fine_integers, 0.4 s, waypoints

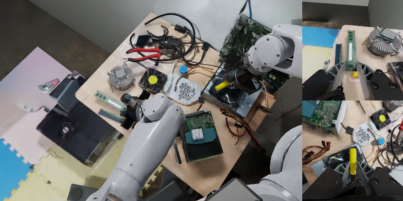R 265 -394 97, 18 21 -96, 98 -10 16, 15. L 405 -71 28, 56 27 -78, 43 -90 0, 26. Camera 113 16 900, 29 -20 -94, -57 -82 0
26477,-39396,9678,-22676,-20806,-4367,1540,40491,-7109,2819,-27654,-6263,-9685,2640

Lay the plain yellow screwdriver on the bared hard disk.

26542,-39456,9733,-22676,-20803,-4404,0,40438,-7072,2112,-27663,-6133,-9781,0
